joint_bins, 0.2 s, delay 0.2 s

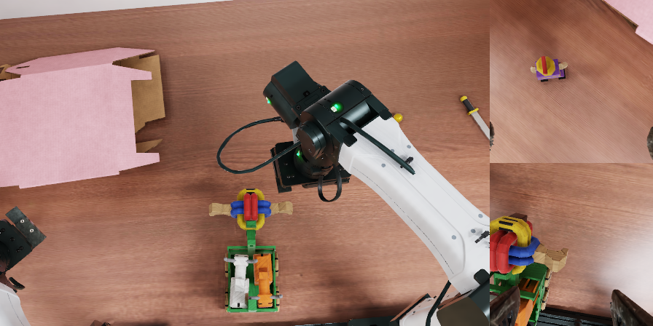R joints 31 94 87 -79 -4 26, 254 -76 200, 2 9 -100, 10 -99 -8, 60. L joints 47 61 40 -39 6 7, 193 430 142, 41 30 -86, 62 -79 3, 96. Camera 38 20 909, 33 -1 -94, -7 -100 -1

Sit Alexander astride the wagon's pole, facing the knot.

114 135 133 132 128 110 160 127 134 128 132 126 127 253
